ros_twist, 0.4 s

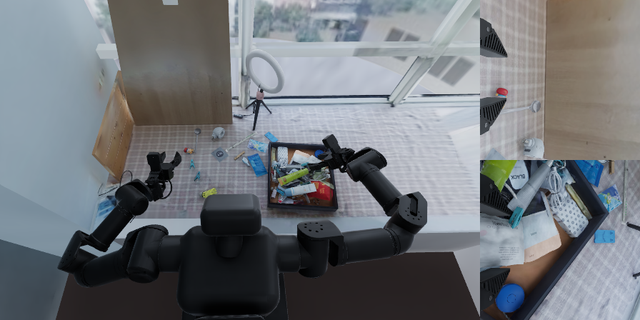R 494 -413 84, 41 35 -84, 64 -77 -1, 70. L 505 289 152, 87 -1 -50, -1 -100 1, 53. Camera -135 -24 1211, 50 -1 -87, -2 -100 0

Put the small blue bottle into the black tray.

right_twist: {linear: {x: -0.001, y: -0.002, z: 0.000}, angular: {x: 0.00, y: -0.01, z: -0.01}}
right_gripper: {position: 0.080}
left_twist: {linear: {x: 0.000, y: 0.000, z: 0.000}, angular: {x: 0.00, y: 0.00, z: 0.00}}
left_gripper: {position: 0.054}
